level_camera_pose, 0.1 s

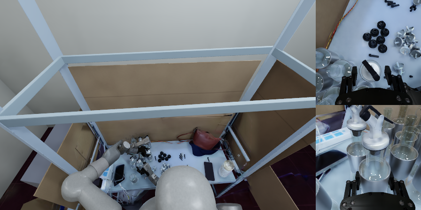R -165 1157 439, -69 26 67, 70 0 72, 53. L -105 1078 521, 60 75 26, 39 0 -92, 53. Camera 1229, -1 71 71, 100 2 0
R459789360431526567570500572053 L474769380560575526539500408053

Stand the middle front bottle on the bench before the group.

R459789360431526567570500572012 L474769381561575526539500408054
